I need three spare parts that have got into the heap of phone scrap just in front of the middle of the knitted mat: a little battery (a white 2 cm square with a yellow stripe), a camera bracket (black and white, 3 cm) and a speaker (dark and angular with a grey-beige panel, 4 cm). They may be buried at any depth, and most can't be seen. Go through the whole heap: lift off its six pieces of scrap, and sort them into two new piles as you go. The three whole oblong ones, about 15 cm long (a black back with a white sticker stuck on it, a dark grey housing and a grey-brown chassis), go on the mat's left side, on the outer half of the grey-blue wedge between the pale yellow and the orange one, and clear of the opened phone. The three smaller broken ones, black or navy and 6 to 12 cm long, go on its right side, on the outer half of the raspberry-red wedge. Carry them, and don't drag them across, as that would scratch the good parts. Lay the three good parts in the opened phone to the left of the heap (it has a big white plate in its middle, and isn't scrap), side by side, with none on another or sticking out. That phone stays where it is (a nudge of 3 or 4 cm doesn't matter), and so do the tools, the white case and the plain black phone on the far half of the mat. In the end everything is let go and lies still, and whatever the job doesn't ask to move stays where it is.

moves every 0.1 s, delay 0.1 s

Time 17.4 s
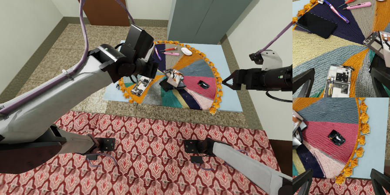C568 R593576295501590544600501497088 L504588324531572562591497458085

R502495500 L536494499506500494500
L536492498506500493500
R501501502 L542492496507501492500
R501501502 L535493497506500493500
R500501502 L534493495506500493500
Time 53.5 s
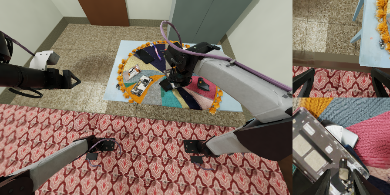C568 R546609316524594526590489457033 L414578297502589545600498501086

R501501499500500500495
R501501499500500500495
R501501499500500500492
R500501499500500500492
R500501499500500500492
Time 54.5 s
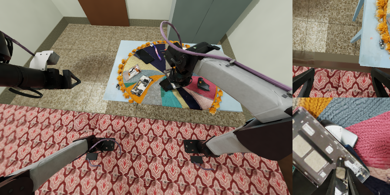C568 R547609316524593526590489457017 L414578297502589545600498501086

R500500499500500500495
R500501499500500500506
hold
R500494499501500501500
R500488498503500502500
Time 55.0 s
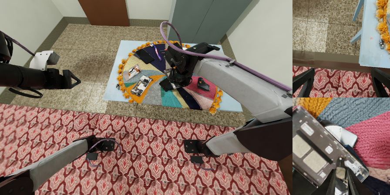C568 R547609316524593527590489457017 L414578297502589545600498501086

R500479498505500504500
R501470497508500505500
R501464497510500506500
R501462497510500507500
R500472498508500505500
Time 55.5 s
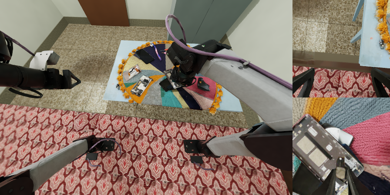C568 R548602314521592533590495457017 L414578297502589545600498501086

R499483499505500503500
R499490501502500502500
R499492501
R499492501
R498492502502500502500
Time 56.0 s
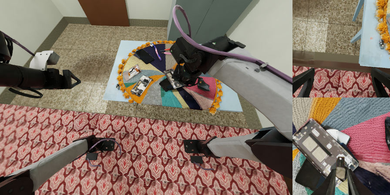C568 R548599314520592534590497457017 L414578297502589545600498501086

R498492502503500502500
R498492502503500502500
R498492502502500502500
R498493502502500502500
R498495502
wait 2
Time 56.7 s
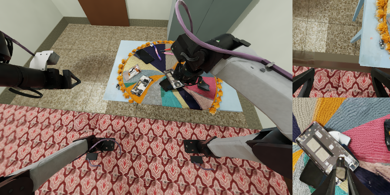C568 R547597314518591536590499457017 L414578297502589545600498501086

hold
R486495501502496501500
R472490502504491502500
R460489503504488503500
R451493502503485502500
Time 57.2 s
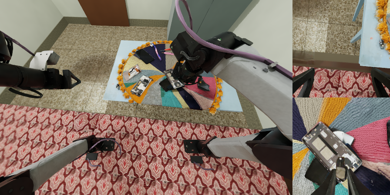C568 R542594314514590540592503461017 L414578297502589545600498501086

R452499503502486501500
R452508502500486499500
R452512500499486499500
R450511500500486499500
R463509501500489499500
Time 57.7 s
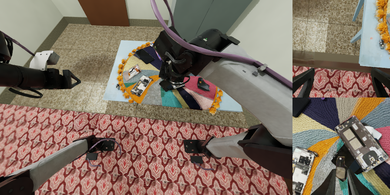C568 R523591313503589545598506480017 L414578297502589545600498501086

R463509500501490500500
R460510498501489500500
R451510496501487500500
R460511498500489499500
R461513497500490499500
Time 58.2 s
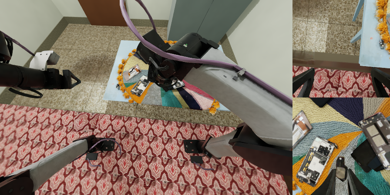C568 R510590311496588547599508492017 L414578297502589545600498501086

R461514495500489499500
R453515491500487499500
R448519488500486498500
R449522488500486498500
R459522491499489498500
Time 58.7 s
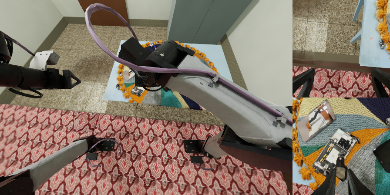C568 R495592306490588546599508507017 L414578297502589545600498501086

R467527494498492497500
R473529497498494496500
R479527498498495496500
R484529499498496495500
R488528500498497495500
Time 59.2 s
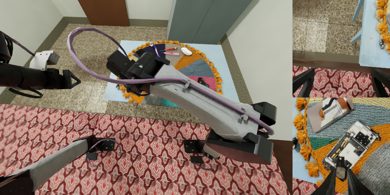C568 R488598304490589544599505513017 L414578297502589545600498501086

R489527502498498496500
R490524502498498496500
R490523501498498496500
R491522501498498497500
R492523500498498496500
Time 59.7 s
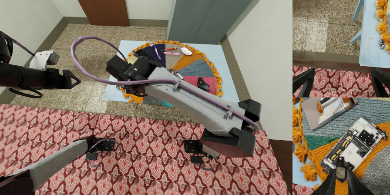C568 R487602305492590542599503513017 L414578297502589545600498501086

R493524500498498496500
R493525500498498496500
R493524500498498496500
R493523499498498496500
R494523499498498496500
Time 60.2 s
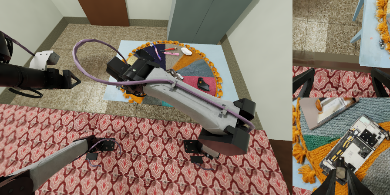C568 R487604305493591541599501513017 L414578297502589545600498501086

R494521499498498497500
R494519499498498497500
R494519499499498497500
R494519499499498497500
R495517499499498497514
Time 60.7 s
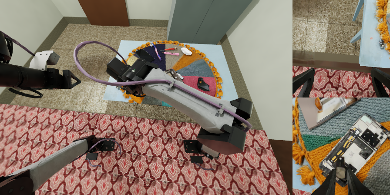C568 R486607305494591541599500514019 L414578297502589545600498501086

R497513498499499497510
R499507499499500498506
hold
R502499500
R501497500
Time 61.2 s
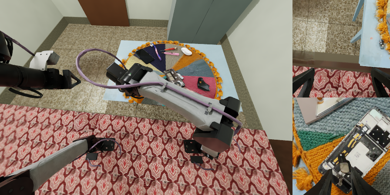C568 R485610304495592539599499515028 L414578297502589545600498501086

R502497500
R502497500
R501497500
R501498500
R501497501
R501498501
R500498501
hold
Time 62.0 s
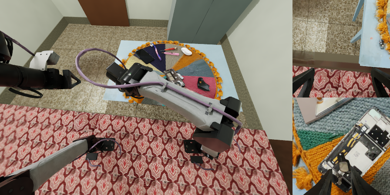C568 R485610304496592539599498515028 L414578297502589545600498501086

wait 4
R501491500502500502500
R502481500503500504500
R505467500505500507500
R508453500507500510500
R516448504508499512507
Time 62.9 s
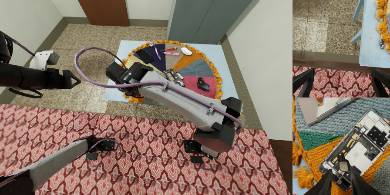C568 R485606304494591541599500515028 L414578297502589545600498501086

R522452508509498511507
R526464512508497509509
R525474514508496508505
R522480512507495507508
R520480510507494508506
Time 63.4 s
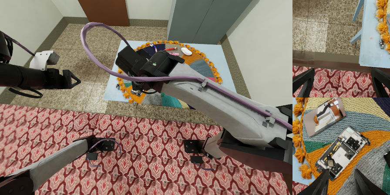C568 R497595308487587548599506515040 L414578297502589545600498501086

R518478509508494508508
R519478509509494508505
R519479508510494508507
R520480507510493508505
R520482506510493507507
